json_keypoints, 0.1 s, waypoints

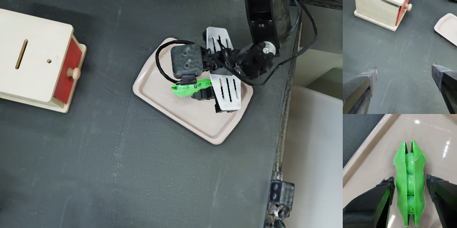R -116 -175 37, 48 15 -87, 31 -95 0, 32. L 78 156 183, 21 -87 -45, -92 -33 21, 61. Camera -106 19 700, 4 -19 -98, -98 -19 0
{"right": {"points": [-172.7, -193.2, 141.1, -123.6, -150.1, 37.1, -107.4, -199.1, 37.3]}, "left": {"points": [52.7, 260.4, 236.7, 40.9, 142.8, 191.3, 115.4, 169.8, 174.3]}}

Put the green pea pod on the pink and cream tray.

{"right": {"points": [-172.5, -192.3, 130.8, -122.8, -153.1, 26.4, -108.5, -195.7, 26.9]}, "left": {"points": [52.7, 260.3, 237.0, 40.9, 142.7, 191.7, 115.3, 169.6, 174.7]}}
